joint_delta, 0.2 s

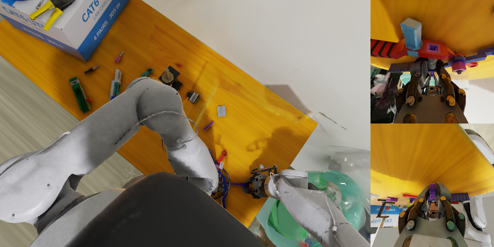R joints 10 -62 -57 -83 122 33 7, 343 -162 22, -18 28 -94, -84 -55 -1, 14. L joints -3 -98 49 -93 147 -31 8, 277 -63 22, 17 -26 -95, 82 57 -1, 18. Camera 182 20 1039, 19 16 -97, 63 -78 0

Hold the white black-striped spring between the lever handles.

R498497504488510495485493 L500500500500500500500493
